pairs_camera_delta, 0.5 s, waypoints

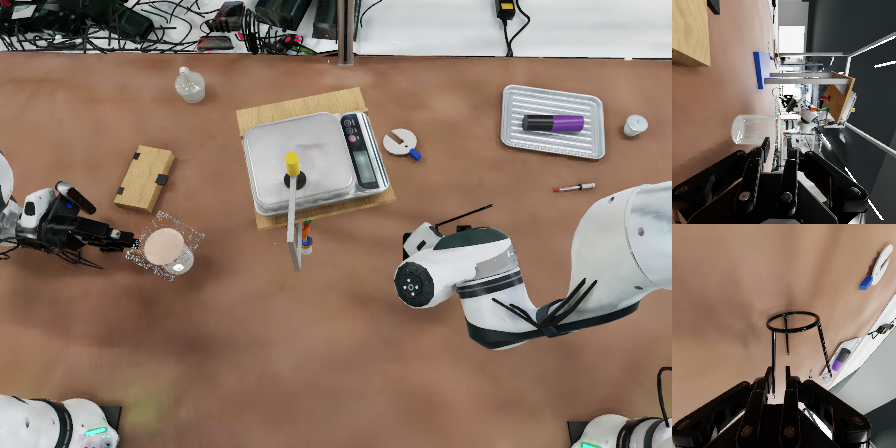R 295 63 1007, 51 -7 86, -3 -100 -7, 24. L -434 35 1005, 99 11 -7, -2 -42 -91, 31. Camera 1023, -1 -42 -91

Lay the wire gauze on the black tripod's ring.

R: position x=-2 y=-5 z=+2 rotation rx=+0.2 ry=+0.3 rz=-0.3 grip=-1 | L: position x=+15 y=+2 z=-1 rotation rx=+0.4 ry=-0.3 rz=+0.3 grip=-1
